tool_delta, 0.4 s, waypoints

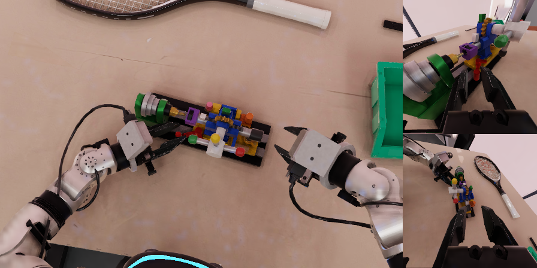R 132 755 208, -65 52 56, 48 -28 83, 27. L -44 883 258, 88 17 43, 44 1 -90, 22. Camera 936, 0 96 28, 100 0 0

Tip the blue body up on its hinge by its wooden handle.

R473485513483498462501 L506503469500500500501
